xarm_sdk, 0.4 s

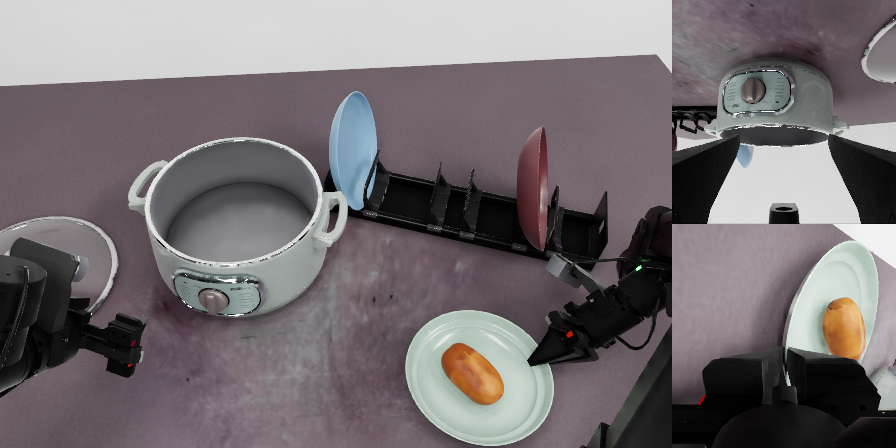R 199 -315 25, -12 66 -74, -13 73 67, 4. L 207 218 184, 68 -31 -67, 41 91 -1, 77. Camera -165 -5 753, 65 -5 -76, -7 -100 1
right.set_servo_cartesian([199.0, -315.2, 25.1, 137.8, -0.3, -169.6])
right.set_gripper_position(30)
left.set_servo_cartesian([206.6, 218.1, 183.7, -178.9, 48.3, 156.8])
left.set_gripper_position(615)

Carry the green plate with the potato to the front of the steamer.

right.set_servo_cartesian([199.1, -315.4, 37.4, 138.0, -0.4, -169.8])
right.set_gripper_position(0)
left.set_servo_cartesian([206.7, 217.6, 184.3, -178.9, 48.5, 156.7])
left.set_gripper_position(625)
